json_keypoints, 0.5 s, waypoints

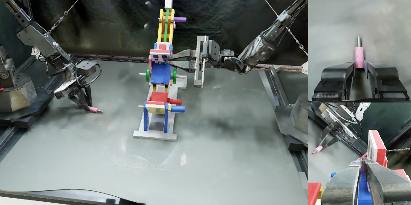R 62 -27 192, -1 100 0, 71 1 71, 0. L 40 236 15, -12 -50 -86, -96 26 -2, 13. Camera -745 -87 587, 82 11 -56, 13 -99 0
{"right": {"points": [63.3, -146.7, 191.7, 55.2, -26.8, 184.4, 69.3, -26.7, 198.6]}, "left": {"points": [54.1, 296.4, 118.3, 24.0, 240.5, 15.2, 55.4, 232.0, 15.8]}}

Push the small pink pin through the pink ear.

{"right": {"points": [63.2, -146.8, 191.6, 55.1, -26.9, 184.4, 69.2, -26.8, 198.6]}, "left": {"points": [53.7, 299.1, 114.7, 28.9, 243.1, 11.1, 48.3, 238.2, 11.0]}}
